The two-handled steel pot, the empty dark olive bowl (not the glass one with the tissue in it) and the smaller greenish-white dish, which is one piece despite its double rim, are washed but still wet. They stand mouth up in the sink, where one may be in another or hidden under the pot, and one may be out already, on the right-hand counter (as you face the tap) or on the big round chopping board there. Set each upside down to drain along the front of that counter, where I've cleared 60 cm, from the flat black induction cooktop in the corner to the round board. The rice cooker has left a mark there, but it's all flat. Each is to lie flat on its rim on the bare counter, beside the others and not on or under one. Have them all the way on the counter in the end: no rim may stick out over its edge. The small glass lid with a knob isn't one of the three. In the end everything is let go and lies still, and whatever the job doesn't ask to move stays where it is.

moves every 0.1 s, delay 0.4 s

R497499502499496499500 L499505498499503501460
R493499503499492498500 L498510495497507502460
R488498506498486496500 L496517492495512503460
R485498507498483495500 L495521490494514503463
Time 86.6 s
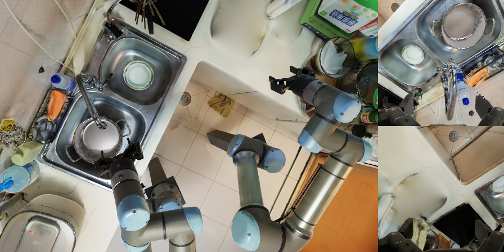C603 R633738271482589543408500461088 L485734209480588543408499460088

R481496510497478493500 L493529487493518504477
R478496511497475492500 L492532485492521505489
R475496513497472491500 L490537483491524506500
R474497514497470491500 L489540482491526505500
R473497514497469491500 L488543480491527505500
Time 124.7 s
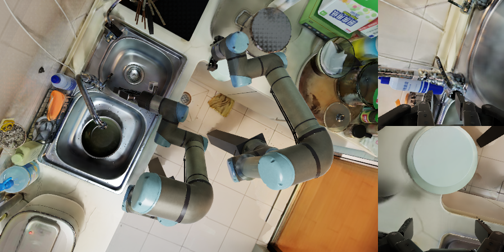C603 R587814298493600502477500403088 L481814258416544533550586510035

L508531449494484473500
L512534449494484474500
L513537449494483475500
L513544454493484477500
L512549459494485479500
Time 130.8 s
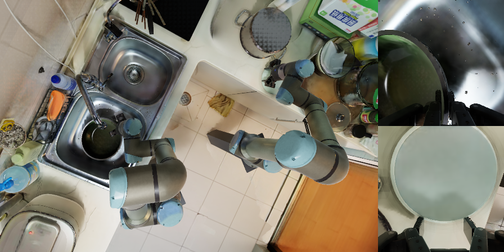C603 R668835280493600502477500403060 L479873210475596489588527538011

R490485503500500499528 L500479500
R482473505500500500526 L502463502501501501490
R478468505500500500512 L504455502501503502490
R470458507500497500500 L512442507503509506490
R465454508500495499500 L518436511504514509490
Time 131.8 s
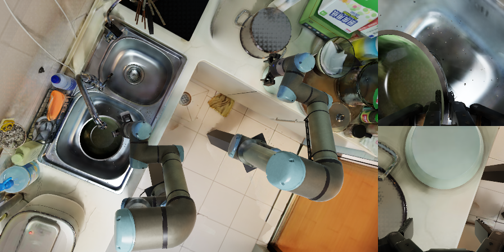C603 R655817283493600501482500402087 L483848212466594496590534528011

R454442510500485499500 L546473536506527518490
R455442509500484499500 L544479539504526520490
R455443508500484498500 L540480540503524522490
R454444508500484498500 L529477542502521525490
R453444507500484498500 L520473542502519527490
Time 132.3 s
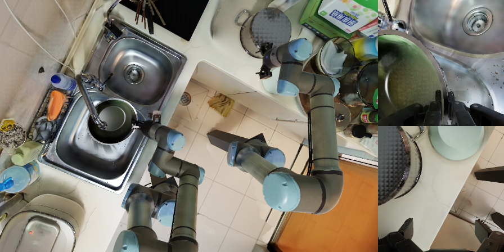C603 R635791288495600499502499400087 L501826226447581525583556495011

R454444507500484499500 L509469543501516529490
R454444506501484499500 L503468543501513530490
R456447505501484499500 L498467543500509531490
R458450503501485499500 L496468543500507532490
R464458502501487499500 L497470542500505533490
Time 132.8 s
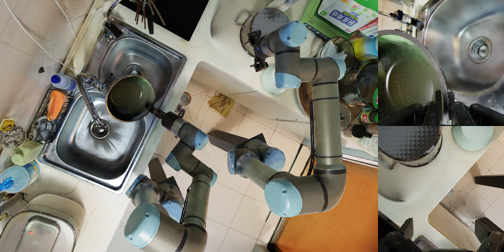C603 R614765292498600498527499404087 L515816244434556549550582473011

R469463501501489499500 L498473540500503533490
R476473501501492499500 L503474536500501533490
R481478501501493499500 L505475534500499533490
R489489500500496500500 L511475529500497533490
R495495500 L514477525499495533490
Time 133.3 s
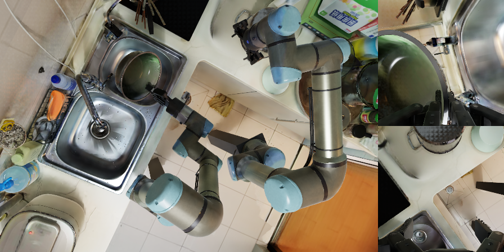C603 R595742294499600499548500412087 L515801263422519559500595469011

L520478520499494533490
L524479518499493533490
L529481512500491532490
L533482509500491531490
L538486505500490531490
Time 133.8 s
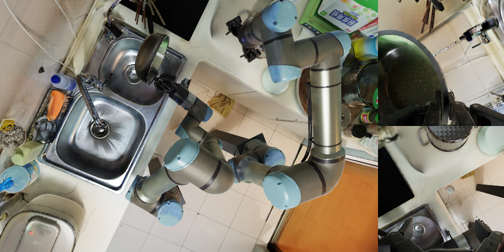C603 R589735294500600500555500416087 L519790277421477557453582468011

L542487503500489531490
L547490499501487531490
L550491496501486530490
L555495494501486530490
L557497493501486530490
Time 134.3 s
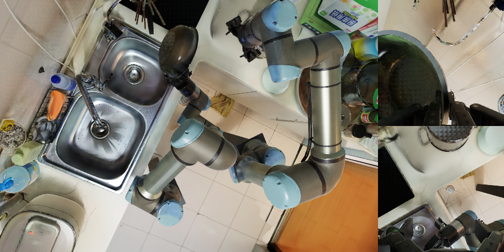C603 R589735294500600500555500416087 L534782282435440547424550459011

L560502491501485530490
L560505490501484529490
L563512488501484529490
L564517487500485529490
L565529486499485528490
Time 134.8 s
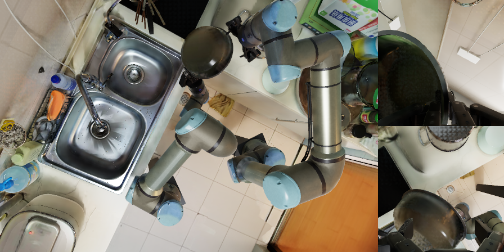C603 R589735294500600500555500416087 L558779280463414534420511442011

L564538486499484527490
L552553490499486524490
L540560494498488520490
L522560501498493512490
L513553504499495507490
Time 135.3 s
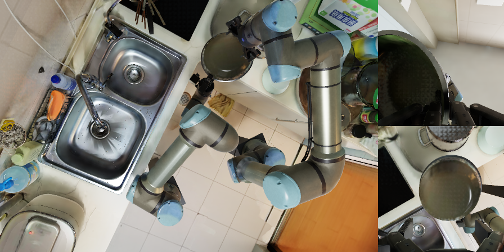C603 R589735294500600500555500416087 L586787274498404529439478424011

L504541506500498503490
L502533506
L501517504
L500507502
hold
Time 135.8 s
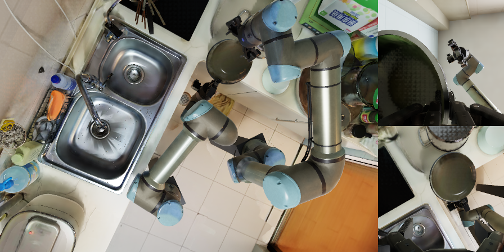C603 R589735294500600500555500416087 L600812273516407532457464417011

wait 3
L500506504499499500490
L499513507498497500490
L500521511497496501490
L500524511497496501490
L501522509498497501490
L500520507
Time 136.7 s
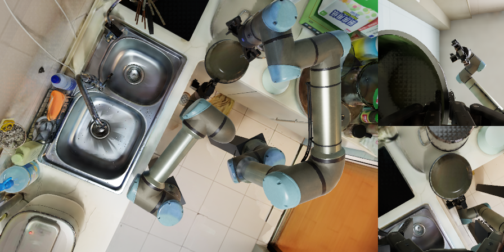C603 R589735294500600500555500416087 L601820275517407533459463417011

L501514504
L501512504
L501506502500500500516
L500504501500500500516
L500501500500500500516
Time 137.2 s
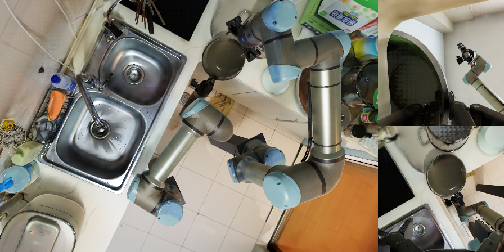C603 R589735294500600500555500416087 L601829278516408536463460416011

L500501500499500500509
hold
hold
hold
hold
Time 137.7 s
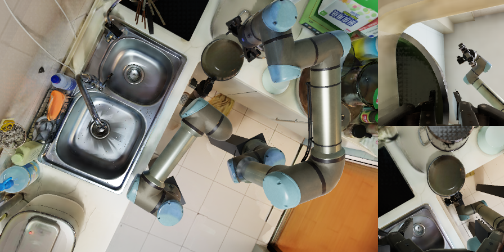C603 R589735294500600500555500416087 L601831279516408536463461416027

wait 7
R504505497500496500500 L499508497
R508511494500492500500 L498516494
R514519490500487500500 L495530488
R516523488501484500500 L493537485
R521530484501478500500 L493550485
R524535481501475500500 L494557488
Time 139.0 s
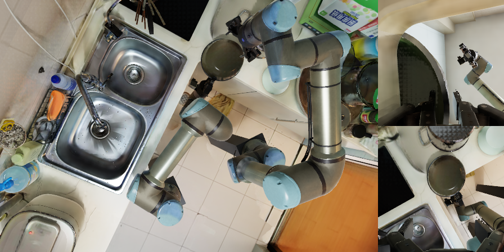C603 R590736294500600500557500418087 L601832279516408537463460416027

R528541478501471500500 L496559492
R529545476501470500500 L497554495
R529548475501469500500 L498543497
R529549476501469500500 L499535498
R528551476502469500500 L499520499
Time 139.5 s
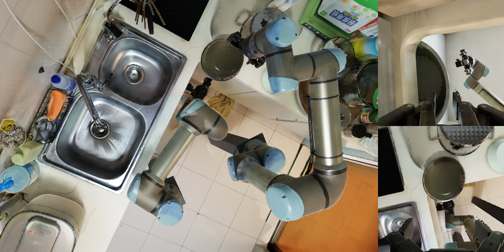C603 R598749287500600501580501440087 L599851273516408537463460416027

R528553476502469500500 L499510499
R526558477502469499500 L499502499
R525562478502469499500 L499502499
R520564483502474499500
R516563487502478500500
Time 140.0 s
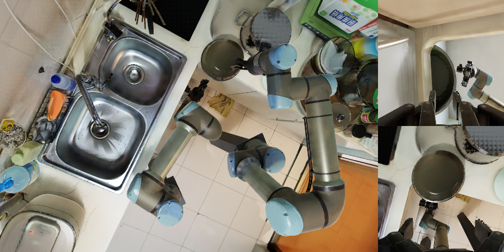C603 R612772277499600502599501485087 L598867273516408537463460416027

R508556496501488500500
R503550501500494500500
R499538504
R499531502
R499517500
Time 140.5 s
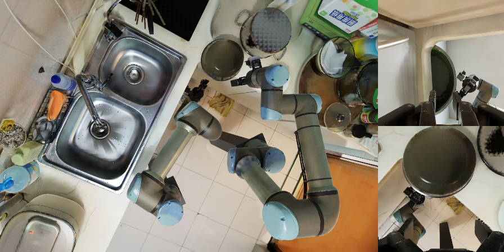C603 R621800269498600505597500526087 L598867272516408537463460416027

R500508499
hold
hold
hold
hold
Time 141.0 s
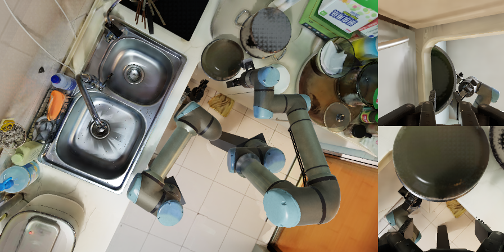C603 R621814270498600505596500529087 L598867272516408537463460416027

R499509499
R499518498
R498531497500501500500
R498537497
R497538498500502500500
R497536499
R497530501
R497528503
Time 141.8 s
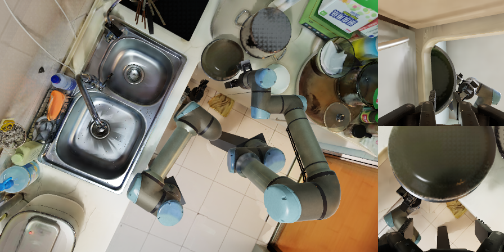C603 R621821269498600505596500528087 L598867272516408537463460416027

R497518508
R496512511
R495503513
R494500512
R494498512
